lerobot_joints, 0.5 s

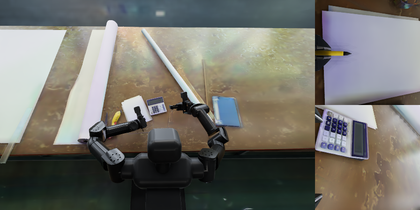R joints -40 -35 44 -77 -67 45 4, 601 -136 97, 52 55 -65, 44 -83 -35, 107. L joints -58 45 -94 -105 126 -6 73, 454 161 43, 38 15 -91, 36 -93 0, 8. Camera -141 40 1358, 51 -2 -86, -1 -100 2
{"right_j1.pos": -40.0, "right_j2.pos": -34.7, "right_j3.pos": 44.2, "right_j4.pos": -76.9, "right_j5.pos": -67.3, "right_j6.pos": 45.3, "right_j7.pos": 4.2, "right_grip.pos": 100, "left_j1.pos": -57.7, "left_j2.pos": 44.6, "left_j3.pos": -94.5, "left_j4.pos": -105.3, "left_j5.pos": 126.3, "left_j6.pos": -5.8, "left_j7.pos": 72.6, "left_grip.pos": 7}

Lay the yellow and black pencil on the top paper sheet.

{"right_j1.pos": -40.0, "right_j2.pos": -34.7, "right_j3.pos": 44.2, "right_j4.pos": -76.9, "right_j5.pos": -67.3, "right_j6.pos": 45.3, "right_j7.pos": 4.2, "right_grip.pos": 100, "left_j1.pos": -62.2, "left_j2.pos": 40.8, "left_j3.pos": -93.4, "left_j4.pos": -90.5, "left_j5.pos": 130.5, "left_j6.pos": 4.0, "left_j7.pos": 66.1, "left_grip.pos": 0}
